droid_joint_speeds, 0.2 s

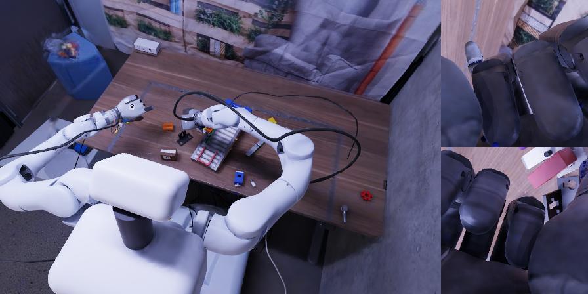R joints 25 -30 -98 -97 -61 26 14, 514 127 126, 59 -3 -81, -5 -100 0, 51, tips -56 -133 241, -51 -195 242, -19 -135 143, 4 -133 146, 21 -137 140. L joints 91 67 -15 -106 72 -13 21, 498 371 138, 64 28 -72, 74 -48 47, 50, tips -86 136 217, -86 199 218, -35 142 113, -14 142 110, 7 145 107. Camera -170 -242 1221, 48 18 -86, 34 -94 0

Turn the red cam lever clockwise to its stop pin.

[-0.02, 0.03, -0.01, 0.11, -0.10, -0.01, -0.09, 0.44, 0.000, 0.000, 0.000, 0.000, 0.000, 0.000, 0.000, 0.000, 0.000, 0.000, 0.000, 0.000, 0.000, 0.000, 0.000, 0.00, 0.00, 0.00, 0.00, 0.00, 0.00, 0.00, 0.47, 0.000, 0.000, 0.000, 0.000, 0.000, 0.000, 0.000, 0.000, 0.000, 0.000, 0.000, 0.000, 0.000, 0.000, 0.000]
